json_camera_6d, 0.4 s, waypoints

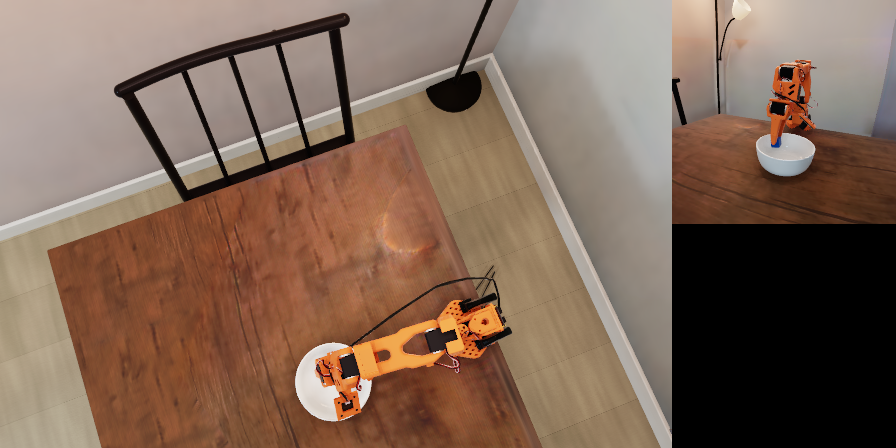R -20 258 1101, -21 26 94, 93 -25 27, 19. Camera 1198, 0 -22 -98
{"arm": {"position": [-0.020, 0.258, 1.101], "rotation": [-0.310, -0.933, 0.184, 0.927, -0.254, 0.275], "gripper": 0.019}}

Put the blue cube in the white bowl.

{"arm": {"position": [-0.015, 0.274, 1.136], "rotation": [-0.321, -0.929, 0.186, 0.924, -0.264, 0.275], "gripper": 0.006}}
